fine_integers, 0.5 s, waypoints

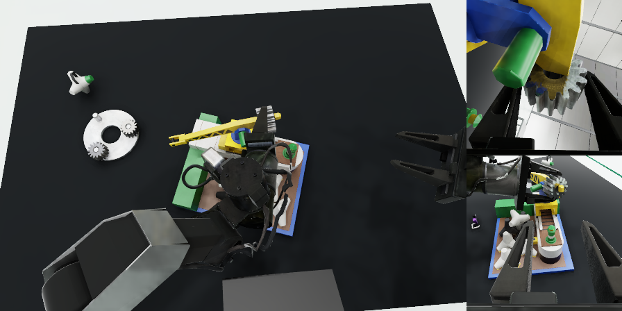R 350 -224 270, 43 90 -11, 90 -43 2, 39. L 447 -35 186, 95 -21 -24, 27 14 95, 50. Camera 230 41 677, 30 -2 -95, -7 -100 0
34979,-22375,27002,-16183,-10450,-14788,3906,44726,-3451,18611,13493,13237,8075,5045

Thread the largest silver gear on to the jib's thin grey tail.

34988,-22373,27014,-16183,-10451,-14790,3920,45066,-3722,16586,16894,12273,11090,864
